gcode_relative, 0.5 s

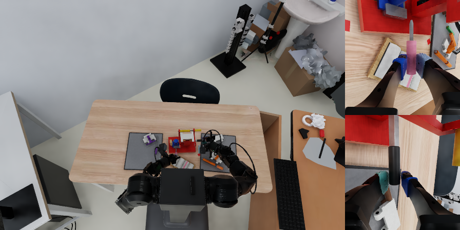R 345 -144 68, 62 48 -62, 69 4 72, 15. L 240 27 71, 50 -58 -65, 1 -74 67, 13. Camera -111 17 1246, 47 2 -88, 2 -100 -2

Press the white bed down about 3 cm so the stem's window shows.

T1 G91 G1 X0.0 Y0.0 Z0.0 A0.0 B0.0 C0.0 S0.0
T2 G91 G1 X7.5 Y-2.6 Z-6.6 A-1.3 B0.4 C1.4 S0.0
